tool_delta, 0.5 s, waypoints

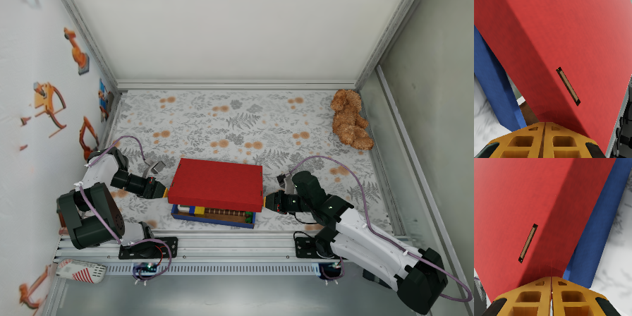R 99 835 305, -77 60 21, 62 78 9, 0. L -238 826 333, 79 61 -7, 57 -77 -30, 0. Camera 946, 0 87 50, 100 0 0

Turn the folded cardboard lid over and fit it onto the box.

R473503508503488501500 L476490510497493492500
